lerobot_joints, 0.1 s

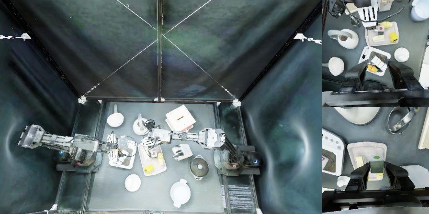R joints -10 31 -15 1 72 62, 73 25 69, -1 2 -100, 32 -95 -2, 37. L joints -6 -35 44 13 54 -25, 14 202 184, 13 -47 -87, -97 -23 -2, 50. Camera -219 -10 1237, 44 0 -90, 2 -100 1
{"right_j1.pos": -10.2, "right_j2.pos": 30.9, "right_j3.pos": -15.3, "right_j4.pos": 1.4, "right_j5.pos": 72.2, "right_j6.pos": 61.6, "right_grip.pos": 59, "left_j1.pos": -6.1, "left_j2.pos": -34.7, "left_j3.pos": 43.9, "left_j4.pos": 12.7, "left_j5.pos": 53.6, "left_j6.pos": -24.7, "left_grip.pos": 82}

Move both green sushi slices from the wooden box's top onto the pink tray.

{"right_j1.pos": -9.6, "right_j2.pos": 31.7, "right_j3.pos": -12.9, "right_j4.pos": 0.9, "right_j5.pos": 69.6, "right_j6.pos": 62.6, "right_grip.pos": 0, "left_j1.pos": -6.0, "left_j2.pos": -34.1, "left_j3.pos": 43.7, "left_j4.pos": 12.4, "left_j5.pos": 53.6, "left_j6.pos": -23.8, "left_grip.pos": 84}
